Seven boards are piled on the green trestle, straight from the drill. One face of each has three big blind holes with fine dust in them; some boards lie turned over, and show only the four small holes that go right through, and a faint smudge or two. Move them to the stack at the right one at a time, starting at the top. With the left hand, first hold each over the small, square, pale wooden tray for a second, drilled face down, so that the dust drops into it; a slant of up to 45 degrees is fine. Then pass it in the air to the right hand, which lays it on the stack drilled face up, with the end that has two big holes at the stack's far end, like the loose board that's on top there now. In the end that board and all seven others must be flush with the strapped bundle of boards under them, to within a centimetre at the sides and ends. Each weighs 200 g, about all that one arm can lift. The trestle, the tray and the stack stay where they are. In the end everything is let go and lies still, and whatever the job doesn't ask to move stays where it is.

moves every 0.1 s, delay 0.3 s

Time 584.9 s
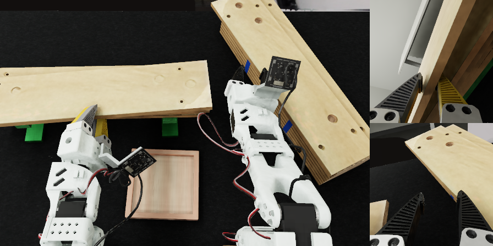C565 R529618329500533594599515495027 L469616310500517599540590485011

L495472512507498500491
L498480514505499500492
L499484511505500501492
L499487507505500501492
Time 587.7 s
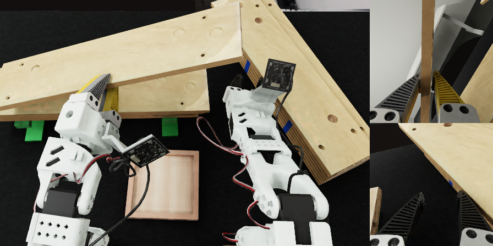C565 R529623328499541591599515494027 L480595309520508598540590484008

R514499505501505500500 L516495458498523497493
R515499504501505500500 L509498472498516498493
R516498504500505500500 L505500483498510499493
R516498504500505500500 L503503492498505501493
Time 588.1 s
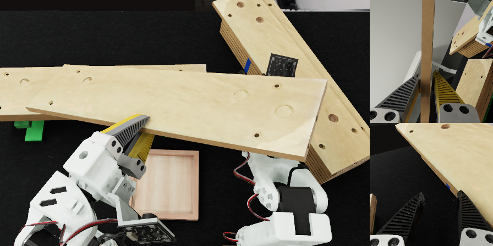C565 R531623331501541591599515492026 L493589290554507584536588469008

R516498504501505499500 L502503498498502502493
R512499502501504499500 L501504500
R509499501501503500500 L501504501498500502493
R508499500 L501504501498500502493
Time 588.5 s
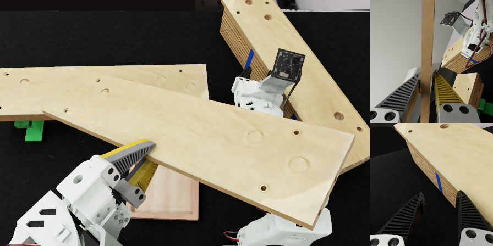C565 R534623332505542591598515488026 L495587283565505576535587465008

R508498500 L501505501497500502493
R508498500 L501504501
R508498500 L501503501
R506498500 L501502501
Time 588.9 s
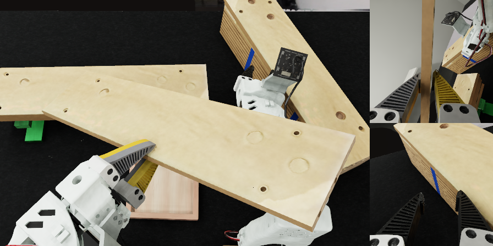C565 R535624333506542591598515487026 L495587283565505576535587465008

R503499500
hold
hold
hold
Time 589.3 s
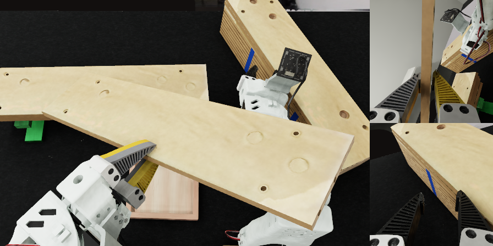C565 R536623333507542591598515485026 L495588283565506576534587464008

R497498497 L498489503499497489493
R494497494500498500500 L496477506499494478493
R483494489501491494500 L493464510500492467493
R472491486502485488500 L489457511500492460493
R462488483505478482500 L486456512500494456493
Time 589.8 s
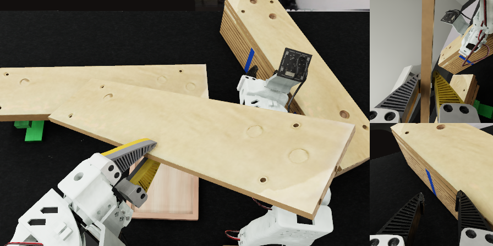C565 R536623332508541591598515485026 L495586284564503577543582461008

R455485480507474479500 L485455512500497454493
R452488476509471477500 L484460513500502453493
R451490472511469474500 L484464514500506453493
R451494469513468473500 L485474516498509456493
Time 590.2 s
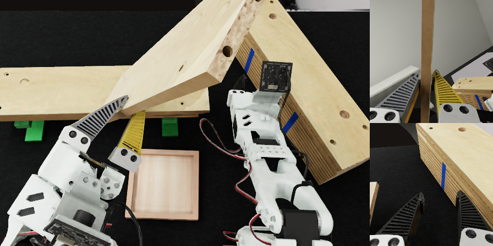C565 R529620325499538593600497503026 L491569290547473584585538464008

R453497468515468473500 L486482518497512457493
R456496469517469474500 L489497522491514461493
R458493470520470474500 L493509525486515465493
R462482473526473478500 L497527529479514469493
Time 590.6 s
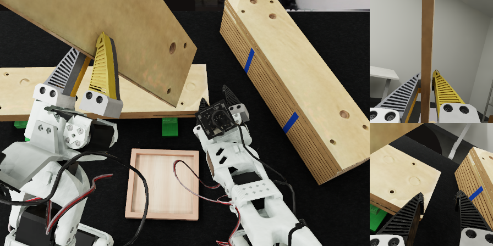C565 R512617315473529592582456538026 L486557297527452584585471456008

R465474476530476482500 L501541533473513472493
R472467480532482487500 L503548529471510477493
R478465481531487490500 L503549522472506481493
R488466488527494494500 L502543513477504487493
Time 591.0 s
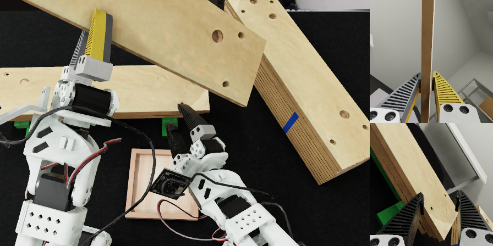C565 R500613306451519585546423544026 L484561306521459589551427454008

R495466495523499497500 L502538508480502493493
R505479506513505497500 L501519503490501497493
R513491515504510497500 L500505500
R509497510502507497500 L500499499
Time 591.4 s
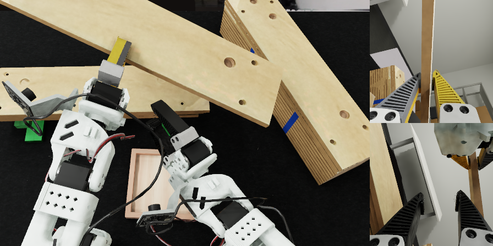C565 R493598301439492579524403509026 L485584316522495597522403490008

R501500502
R498501499
R498500498
R498500498
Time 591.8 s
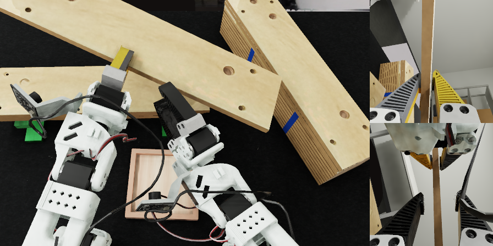C565 R496593304445486582522403498026 L485587316523501597521402496008

R498500498
R498501499
R498501499
R498500499
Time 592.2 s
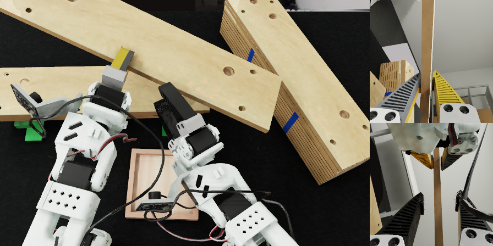C565 R496593305445486583522402498026 L485588316523501597521402497008

R499499499
hold
hold
R499501503
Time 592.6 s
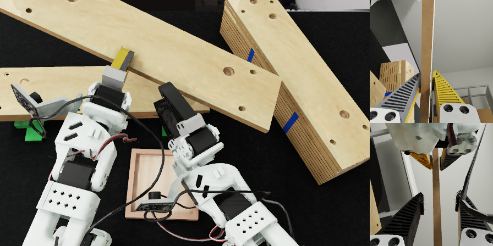C565 R496593305445486582522402497026 L485588316523502597521402497008

R499500506499501500500
R498499511499502501500
R498498515499503501500
R500499517498503501500
R502497516499504501500
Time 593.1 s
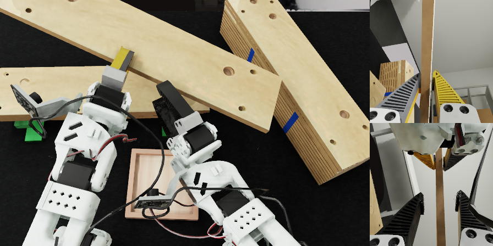C565 R495594306445487583521402498026 L485587316523501597521402496008

R502494509500503501485
R503491503500502502485
R503494501500501501480
R502498501500501501487
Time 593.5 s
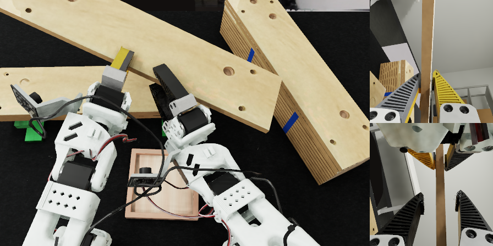C565 R494593311448488585520402499024 L485587316523501597521402496008

R502501501499501501493
R502500501499501501493
R502500501499501500493
R502500501
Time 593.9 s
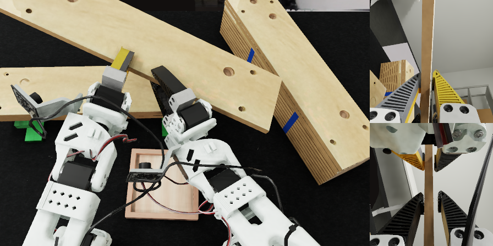C565 R494591312449486585521402497008 L485588316523502597521402497008

hold
hold
hold
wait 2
R500499501500500501493 L500503501499500500514
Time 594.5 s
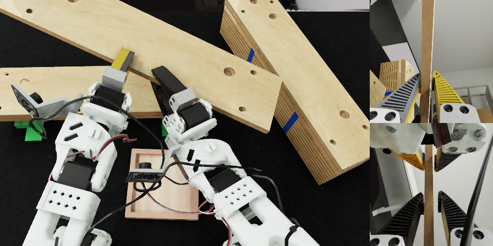C565 R495591312449487585521402497008 L486588316523502597521402497008

R500497500502500501493 L499505501499500500511
R501495500 L499509501498499500518
R501493500503500502493 L498512500497499501511
R501495500503500502493 L496511494497499501507
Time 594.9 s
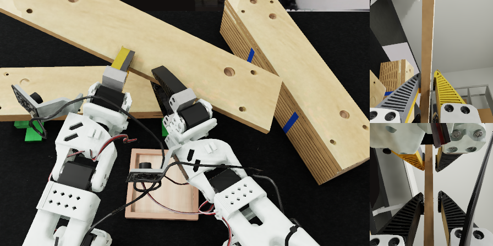C565 R495591312449487585521402497008 L486588316523501597521402496013

R500495500 L493507489498498500500
R506496503502503501493 L492506486497498500500
R511498507501506501493 L491506485497497501500
R526504515499513500493 L493512494495496511500
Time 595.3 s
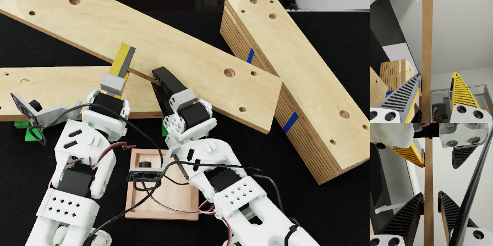C565 R495592312449489585520402499008 L485589314523500597520402495027

R536503519499517500493 L496520505492496522500
R550507521498522499493 L496524508491496534508
R556509520497524499493 L494526508490496542508
R559509515497525499493 L493527508489497545511
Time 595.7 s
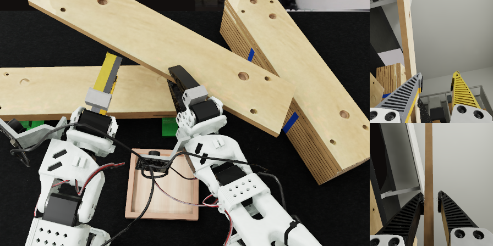C565 R502597317461497592517401504008 L482585308520494598527404489027

R559508511498524499493 L492527508489499546507
R553504507500521500493 L492527506488501545510
R547502504502519500493 L491527505487503545507
R531496502505512499493 L491527504486505545510
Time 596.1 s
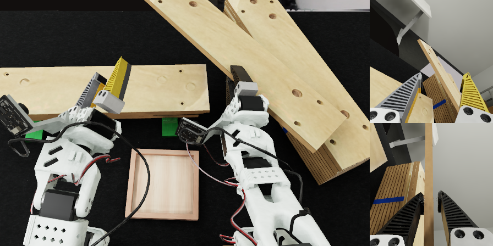C565 R526607323495513599517402514008 L480590310514506599577437493038

R519492502506507498493 L490528503485506544507
R507490503506503498493 L489528502484508543510
R502488503506501498493 L489528501484510543507
R500488503506500498493 L489529500483512542500
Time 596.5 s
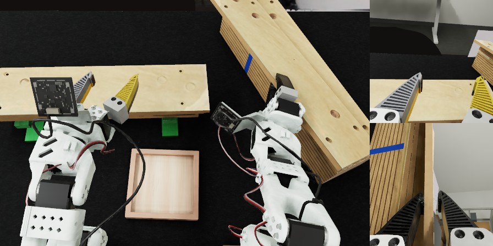C565 R543612323519520596521403516008 L476596312509522597600500491049

R499488503507499498493 L488530500482513541500
R499487503507499498493 L488529501482513535500
R499488502506499498493 L489529501483512529500
R499489502505500498493 L492526501486508520500
